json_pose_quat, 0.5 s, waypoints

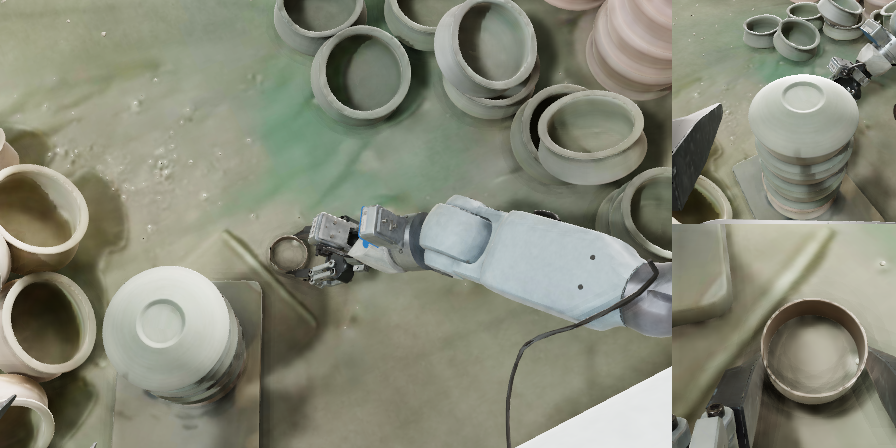R 457 -37 13, 42 60 -68, 82 -58 0, 55. L 301 270 384, 55 -74 -38, -81 -58 -4, 91. Camera 120 56 1202, 28 -14 -95, -43 -90 0
{"right": {"position": [0.457, -0.037, 0.013], "rotation": [0.186, -0.813, -0.421, -0.357], "gripper": 0.055}, "left": {"position": [0.301, 0.270, 0.384], "rotation": [0.241, 0.733, -0.389, 0.503], "gripper": 0.091}}

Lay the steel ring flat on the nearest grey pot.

{"right": {"position": [0.458, -0.034, 0.015], "rotation": [0.193, -0.808, -0.425, -0.359], "gripper": 0.014}, "left": {"position": [0.300, 0.269, 0.384]}}
